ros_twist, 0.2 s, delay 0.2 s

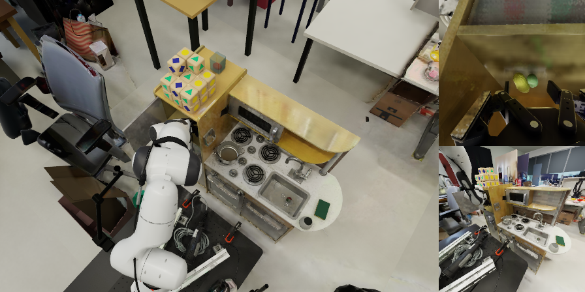R 630 376 206, 75 -9 -65, 3 99 -11, 65. Camera 90 -229 1515, 35 30 -89, 65 -76 0

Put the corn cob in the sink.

twist: {linear: {x: -0.002, y: 0.002, z: -0.001}, angular: {x: 0.00, y: 0.00, z: 0.00}}
gripper: {position: 0.065}
